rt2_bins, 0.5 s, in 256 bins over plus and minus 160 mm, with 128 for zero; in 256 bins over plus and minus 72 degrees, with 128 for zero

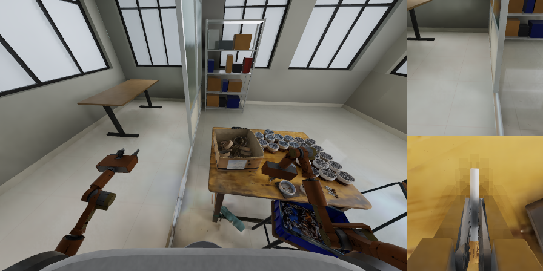R 508 -437 31, 9 -2 -100, -29 -96 -1, 3. L 590 446 205, 99 -2 -16, -2 -100 -1, 84. Base. Camera 116 0 719, 77 0 -64, 0 -100 0

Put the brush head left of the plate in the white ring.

0 112 109 148 129 131 216 255 128 128 128 128 128 128 1 128 128 128
